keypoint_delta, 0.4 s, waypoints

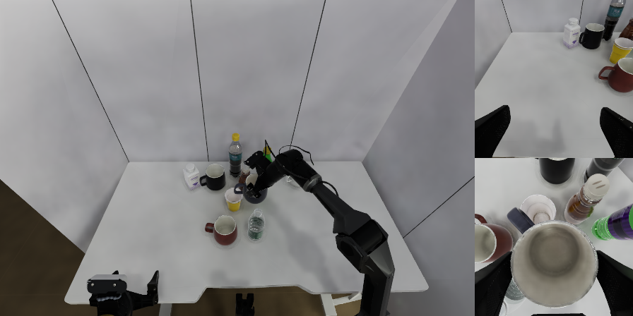R 79 658 510, -33 90 29, 64 0 76, 88. L -258 649 200, 0 52 86, 100 0 0, 100. Camera 845, 1 71 70, 100 -1 0

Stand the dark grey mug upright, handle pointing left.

R372499405521496528465499468 L500500500
